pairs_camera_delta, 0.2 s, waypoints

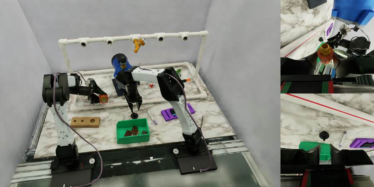R -33 89 1074, -1 70 71, 93 -26 27, 30. L -229 19 1090, 91 12 39, 32 -80 -51, 52. Camera 886, 0 -72 -70

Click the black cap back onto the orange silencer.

R: position x=-3 y=+9 z=-7 rotation rx=-0.9 ry=-0.5 rz=-0.4 grip=+1 | L: position x=+0 y=+0 z=+0 grip=-41
